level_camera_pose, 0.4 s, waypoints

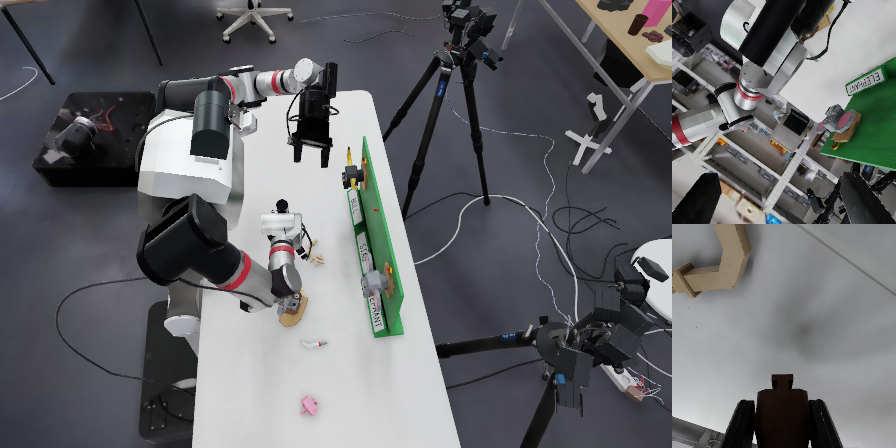R -183 1228 825, -9 88 47, -81 22 -55, 36. L -72 873 824, -6 54 -84, 75 58 32, 85. Camera 1285, 0 82 57, 100 0 0
R454807456491588547419522445036 L482718456494554416575558532085

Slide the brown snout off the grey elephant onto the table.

R447809463482587547408503460000 L482718456494553416575558531086
